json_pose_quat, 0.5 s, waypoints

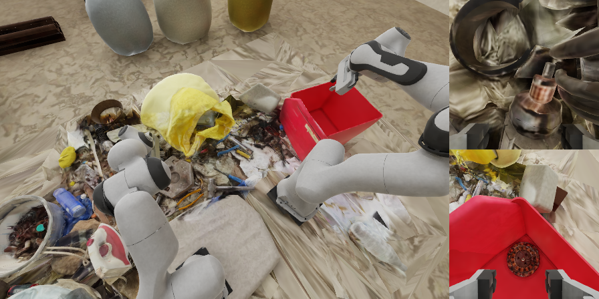R 248 -714 405, 29 19 -94, 54 -84 0, 43. L 639 137 37, -26 -29 -92, 92 -38 -14, 60. Camera 35 117 1051, 35 -27 -90, -61 -79 0
{"right": {"position": [0.248, -0.714, 0.405], "rotation": [0.049, -0.945, -0.275, -0.170], "gripper": 0.043}, "left": {"position": [0.639, 0.137, 0.037], "rotation": [0.047, 0.806, 0.556, -0.196], "gripper": 0.060}}

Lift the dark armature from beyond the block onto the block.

{"right": {"rotation": [0.049, -0.945, -0.275, -0.169]}, "left": {"position": [0.643, 0.132, 0.034], "rotation": [0.062, 0.805, 0.558, -0.193], "gripper": 0.062}}
